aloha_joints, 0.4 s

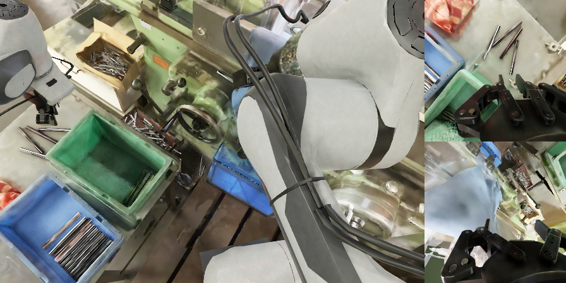R joints -4 -62 -8 -161 -2 127 -10, 350 -360 401, 48 2 -88, -1 100 2, 88. L joints -25 9 2 -129 10 132 61, 484 125 150, -2 16 -99, 100 -5 -3, 30. Camera 45 -143 848, 39 -18 -90, -21 -97 11
[-0.441, 0.151, 0.037, -2.245, 0.166, 2.296, 1.070, 0.35, -0.067, -1.090, -0.133, -2.807, -0.043, 2.219, -0.168, 1.00]

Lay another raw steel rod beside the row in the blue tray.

[-0.424, 0.242, 0.059, -2.193, 0.242, 2.350, 1.142, 0.35, -0.067, -1.090, -0.133, -2.807, -0.043, 2.219, -0.168, 1.00]
